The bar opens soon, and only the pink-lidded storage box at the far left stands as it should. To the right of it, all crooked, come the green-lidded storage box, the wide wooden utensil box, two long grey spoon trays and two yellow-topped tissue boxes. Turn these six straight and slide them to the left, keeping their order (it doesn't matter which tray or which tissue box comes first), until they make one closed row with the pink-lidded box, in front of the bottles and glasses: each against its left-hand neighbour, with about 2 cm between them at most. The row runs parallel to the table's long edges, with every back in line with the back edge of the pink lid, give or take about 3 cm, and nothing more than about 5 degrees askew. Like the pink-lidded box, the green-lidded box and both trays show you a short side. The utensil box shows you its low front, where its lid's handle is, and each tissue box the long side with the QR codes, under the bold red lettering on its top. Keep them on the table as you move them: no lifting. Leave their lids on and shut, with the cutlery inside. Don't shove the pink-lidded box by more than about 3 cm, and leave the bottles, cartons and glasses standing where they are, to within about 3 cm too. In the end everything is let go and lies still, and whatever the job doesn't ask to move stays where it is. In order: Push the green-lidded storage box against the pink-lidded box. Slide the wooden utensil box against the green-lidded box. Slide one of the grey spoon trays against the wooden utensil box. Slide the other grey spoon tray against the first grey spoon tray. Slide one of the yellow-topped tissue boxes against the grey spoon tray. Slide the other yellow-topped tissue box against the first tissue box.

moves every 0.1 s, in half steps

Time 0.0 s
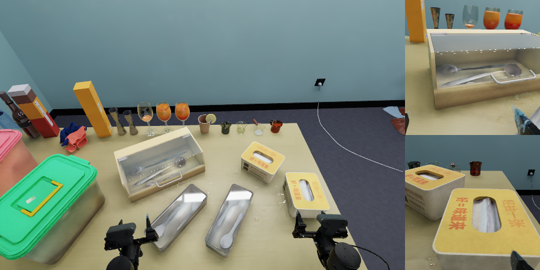C545 R594686337497511599599510502088 L440681330487507599599491514088

L486506503496490504500
L469510508492480505500
L451510509487468509500
L443504510489462513500
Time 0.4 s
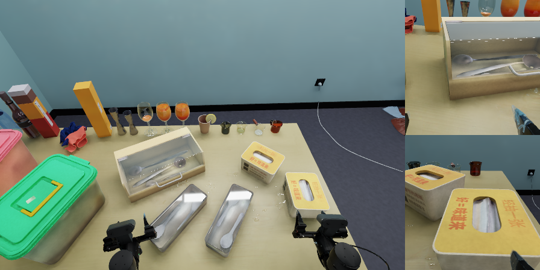C545 R594686337497511599599510502088 L434686331474516595596496526088

L441500508489460515500
L441500508489460515500
L441498506489460515500
L443500506489460515500
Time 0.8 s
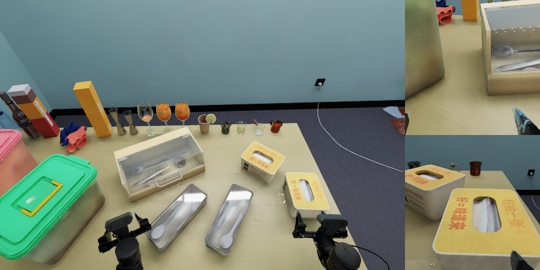C545 R594686337497511599599510502088 L424689333451523584587509548088

L444500504491460515500
L446502505491460515500
L446500505491458515500
L446500503491458515500
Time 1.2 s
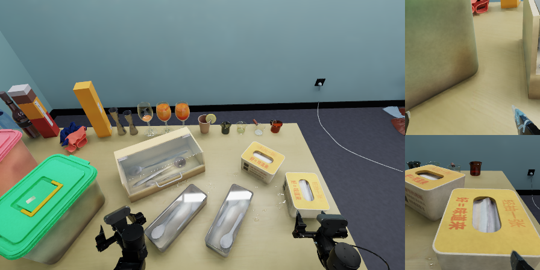C545 R594686337497511599599510502088 L415692334430525567572523566088

L446502503491458515500
L446506501491458515500
L466500500495474512500
L470498498495476510500
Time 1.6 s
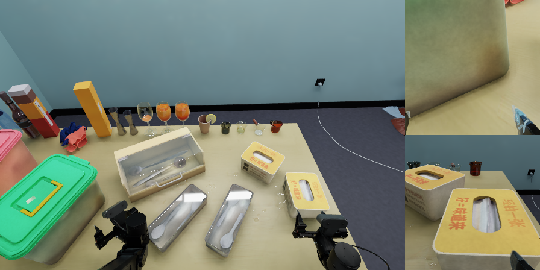C545 R594686337497511599599510502088 L408694335417523551556533576088

L468502498495474512500
L468506498493474512500
L478500497497482508500
L482496497498484506500
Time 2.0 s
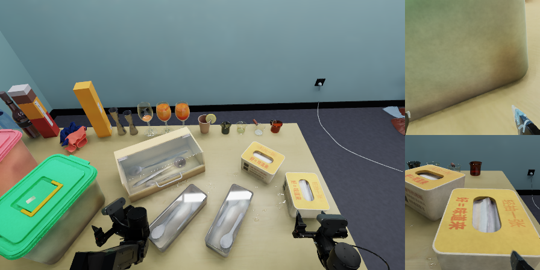C545 R594686337497511599599510502088 L403695335410520539544539581088

L482500495498484506500
L480504495496484508500
L480504495496484508500
L482500497497484508500
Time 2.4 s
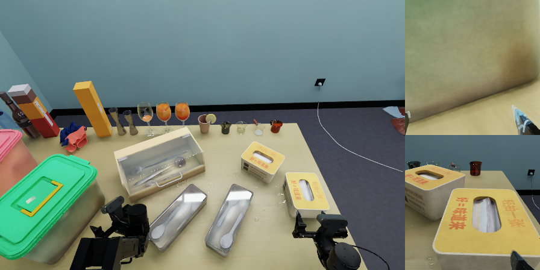C545 R594686337497511599599510502088 L400696335407518531536542583088

L482500497496484508500
L488498495498490506500
L492496494500494504500
L496494494
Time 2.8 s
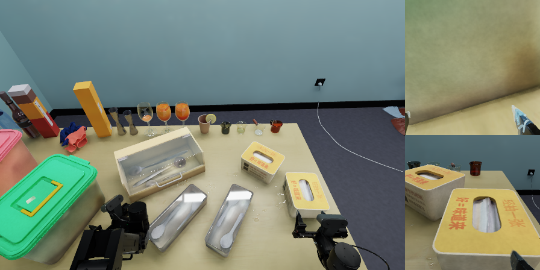C545 R594686337497511599599510502088 L399696336405516527532544584088

L497498492
L497498492
L497498492
L498498496
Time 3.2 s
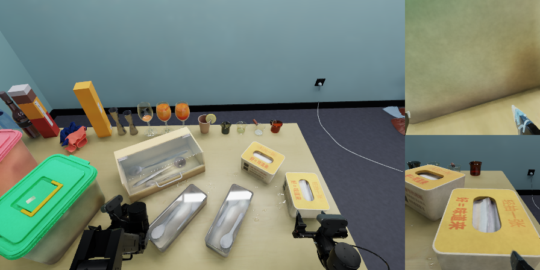C545 R594686337497511599599510502088 L399696335405516526531544584088

hold
hold
hold
hold
L482508507
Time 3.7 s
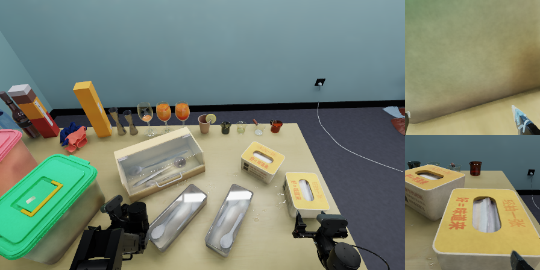C545 R594686337497511599599510502088 L398696335404516525530545585088

L465518514
L450522527
L444522535
L446516533
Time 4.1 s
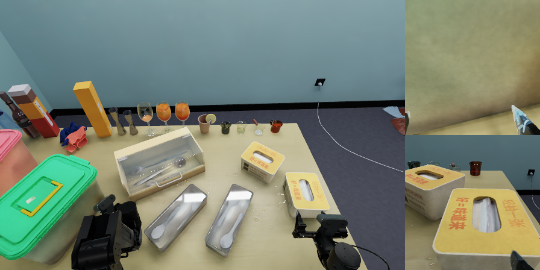C545 R594686337497511599599510502088 L388701338404516523528545585088

L454512529
L458502531502500500500
L458500533502494500500
R483494513492496507500 L450496537502484498500
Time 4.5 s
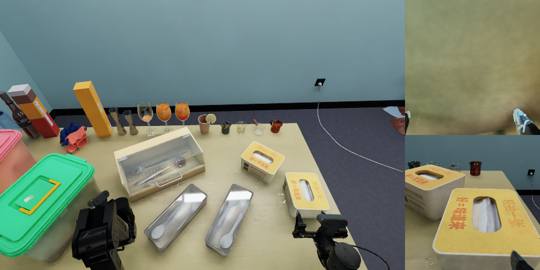C545 R594686337497513599599511502088 L380702343403516520525545585088

R468490524485492515500 L441498540502480498500
R453474539485492523500 L437500538502476498500
R449468547484492525500 L436502532502476498500
R447470553484494525500 L434502526502474498500
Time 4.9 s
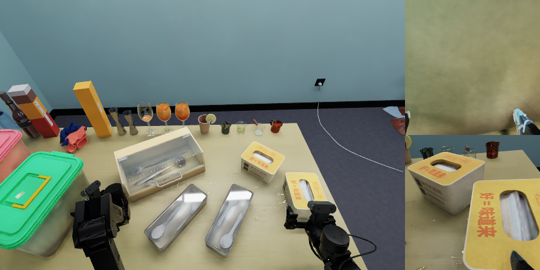C545 R585685344488527596597523506088 L370702351401516506512545588088

R447474553484496525500 L430502524502474498500
R445478553486496525500 L429502520500472500500
R445480553486496525500 L429500516502472500500
R445480553486496525500 L435500508502474500500
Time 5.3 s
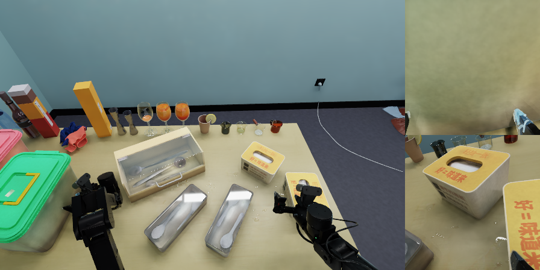C545 R575683353481536591593537505088 L358703357402516490498545589088

R443482552486496525500 L442500502502476498500
R441486552487496523500 L452500499500480498500
R441490552485496523500 L458500493500484500500
R443490552485496523500 L495498490500494500500
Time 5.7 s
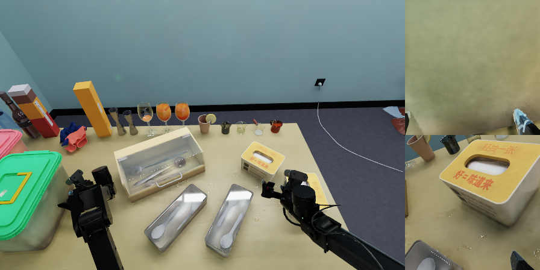C545 R564681364474542587587549502088 L351703359403516481490546589088

R443494550485496523500 L523494485502502500500
R441496550485496523500 L536488466506518500500
R441496550485496523500 L539478454512532503500
R441496550485496523500 L529478452516542503500
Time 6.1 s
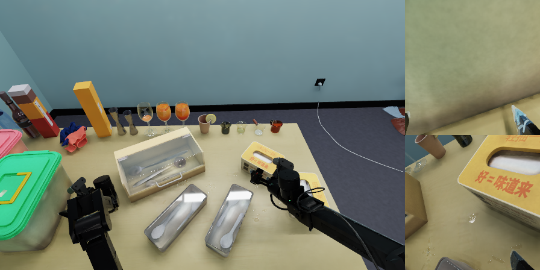C545 R554681374466546582579561498088 L358703349402518492501544590088

R441498548485496523500 L521480451518546503500
R441500548485496523500 L521486449514548501495
R441498548485496523500 L525486451512548501495
R441498548485496523500 L527488454508548499500
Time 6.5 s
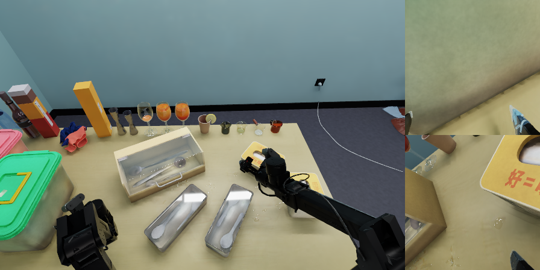C545 R543681384458549577571571493088 L362702337404519519526538589084

R439498548485496523500 L527492452504548496500
R439500546485496523500 L521498449499548492500
R439500546485496523500 L517502447495546488500
R441500546485496523500 L503504448493546488500
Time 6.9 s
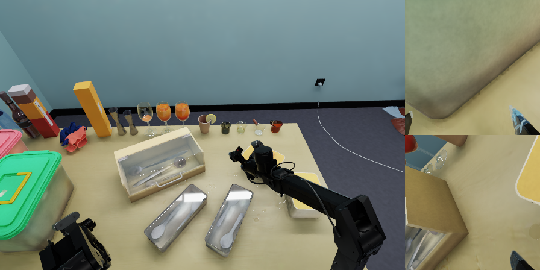C545 R532682394450550571560579487088 L365702324413525542549536579084

R441500548485496523500 L495512448491546487500
R441500548485496523500 L481514453491548487495
R443502548485496523500 L474512460493552490495
R445504549483494523500 L464510472497554492500
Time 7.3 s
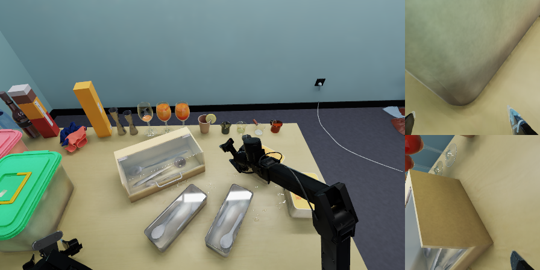C545 R522683405443549566549585481088 L358704312428534561569535563079

R449508551482494525500 L461514478499554492500
R455514553482494527500 L461516483501554490500
R458520555482496529500 L461516485501554492500
R478512535487498519500 L484510497502538494500
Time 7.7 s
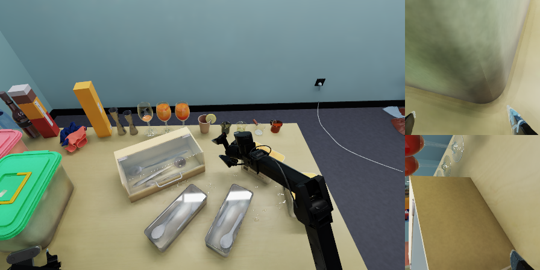C545 R513687415434546559537589472088 L347706307448537577585531542079

R482514527489498517500 L488510503504534494500
R484510531491498517500 L482506507506536496500
R482516533491496519500 L476506498504532496500
R489510519493496514500 L496504502504524496500
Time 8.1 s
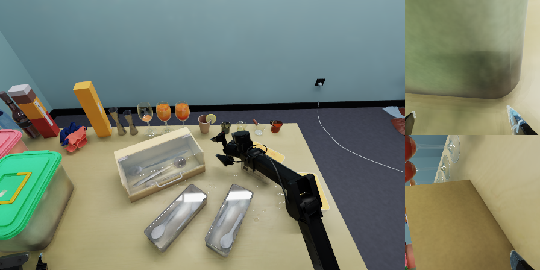C545 R510692420429543556528590466088 L341708306462538585591530528079

R493506512495498512500 L499502508506522496500
R493502512497498512500 L494498508506520498500
R493504514497498510500 L492498505506518498500
R493504512497498510500 L498496506508518499500
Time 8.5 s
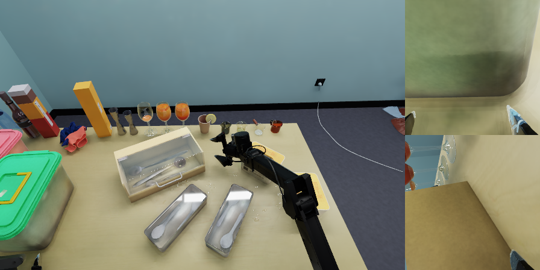C545 R510695423427541555524590463088 L338709306470538588594529519079

R495502510497498508500 L500496506508516497500
R496500508497498508500 L500496506508516497500
R496500508497498508500 L498494506508514499500
R496500508497498508500 L500494504508514499500
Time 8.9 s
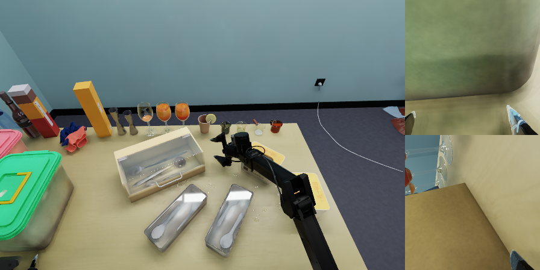C545 R510697424426540553520590461088 L335710306476538589595529513079

R496496506500498506500 L504492504508510499500
R496492502 L510490505508508497500
R498488502 L510490507508506497500
R498486502 L510488507508504499500
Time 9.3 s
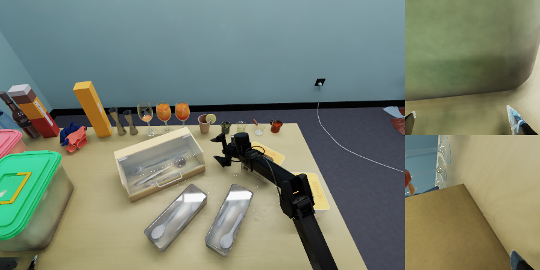C545 R509698425425540553519590460088 L335711306478538590595528511079

R498488502 L510488507508504499500
R498488500 L508488506508504499500
R500492500 L506490504506504500500
R500494500 L504494502
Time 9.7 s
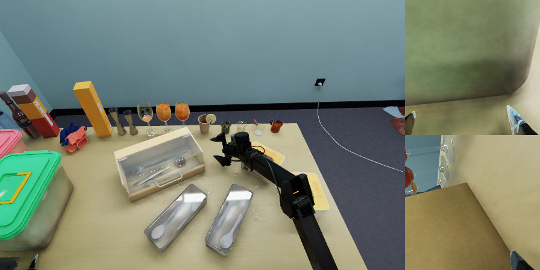C545 R509697425425539553519590461088 L336710307479535591595528511079

R500496500 L502496502
hold
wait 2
L485496511
L471496522
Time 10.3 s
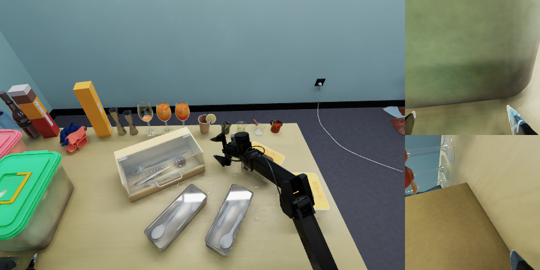C545 R509697425424539553519590461088 L335709308480534592595529511079

L470500536500502498500
L475506541
L483506545
L487504553498502500500
